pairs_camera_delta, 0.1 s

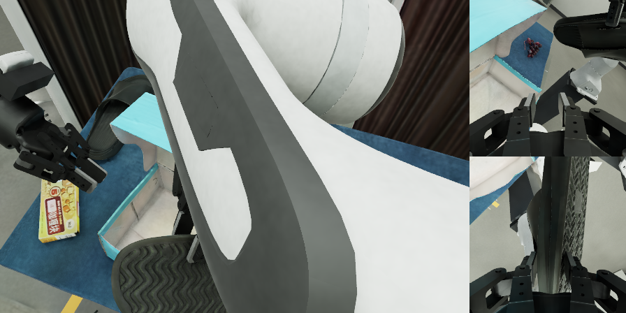R -48 89 479, -34 83 45, 52 56 -65, 30. L -215 29 626, 77 62 15, -13 38 -92, 27. Camera 859, 0 -54 -84

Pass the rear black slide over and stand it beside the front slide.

R: position x=+46 y=-8 z=-28 rotation rx=+0.9 ry=-5.4 rz=-6.3 grip=-29 | L: position x=+34 y=-5 z=-32 rotation rx=+6.0 ry=+8.9 rz=+0.1 grip=+1
